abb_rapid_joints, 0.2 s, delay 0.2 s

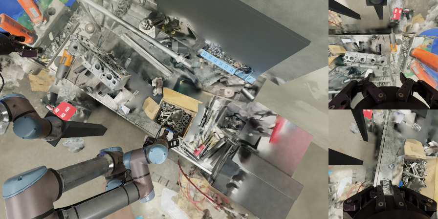R joints 48 -113 149 -134 -80 39, 330 -336 74, 20 4 -98, 96 17 21, 22. L joints 72 -127 113 -104 -81 -15, 371 339 421, 51 -1 -86, 1 100 -1, 88. Camera 362 -325 1170, 10 7 -99, 54 -84 0
T_ROB_R: MoveAbsJ [48.2,-112.6,149.3,-133.8,-79.9,39.2], vmax, fine, tool0;
T_ROB_R: g_MoveTo 21.8;
T_ROB_L: MoveAbsJ [72.0,-127.4,112.6,-103.6,-81.4,-15.0], vmax, fine, tool0;
T_ROB_L: g_MoveTo 87.6;

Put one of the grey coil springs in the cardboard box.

T_ROB_R: MoveAbsJ [48.2,-116.4,146.7,-127.5,-79.9,39.2], vmax, fine, tool0;
T_ROB_R: g_MoveTo 0.5;
